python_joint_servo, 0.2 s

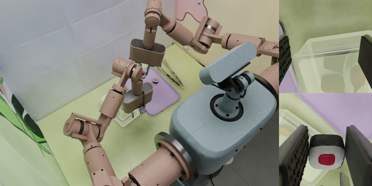R joints -21 101 55 -70 33 124 97, 466 -81 238, 11 2 -99, -77 -63 -10, 29. L joints 16 102 142 72 -55 -118 -62, 362 36 114, 6 -5 -100, 9 100 -4, 57. Camera -147 418 1180, 45 -35 -82, -61 -79 0
right.servo_j([-0.371, 1.764, 0.965, -1.218, 0.568, 2.168, 1.696])
right.gripper.move(0.029)
left.servo_j([0.285, 1.774, 2.470, 1.256, -0.962, -2.058, -1.084])
left.gripper.move(0.057)

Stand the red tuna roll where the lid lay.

right.gripper.move(0.022)
left.servo_j([0.263, 1.768, 2.440, 1.326, -0.930, -2.024, -0.911])
